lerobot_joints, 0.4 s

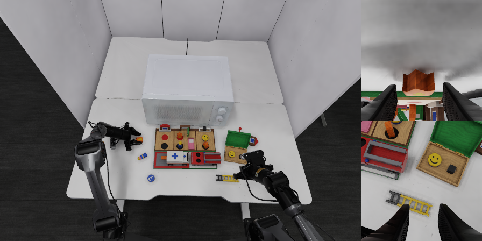R joints 17 50 -36 -3 46 3, 222 -246 193, 51 14 -85, 27 -96 0, 31. L joints 14 134 -82 -54 62 -50, 427 264 20, 15 -70 -70, 98 21 0, 47. Camera -93 47 1073, 52 -1 -85, 2 -100 2
{"right_j1.pos": 17.0, "right_j2.pos": 50.4, "right_j3.pos": -36.0, "right_j4.pos": -2.9, "right_j5.pos": 45.9, "right_j6.pos": 2.8, "right_grip.pos": 31, "left_j1.pos": 13.8, "left_j2.pos": 134.0, "left_j3.pos": -81.7, "left_j4.pos": -54.1, "left_j5.pos": 61.5, "left_j6.pos": -50.4, "left_grip.pos": 47}

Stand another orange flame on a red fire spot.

{"right_j1.pos": 17.0, "right_j2.pos": 50.4, "right_j3.pos": -36.0, "right_j4.pos": -2.9, "right_j5.pos": 45.9, "right_j6.pos": 2.8, "right_grip.pos": 32, "left_j1.pos": 13.3, "left_j2.pos": 134.1, "left_j3.pos": -81.4, "left_j4.pos": -54.1, "left_j5.pos": 60.5, "left_j6.pos": -50.0, "left_grip.pos": 46}
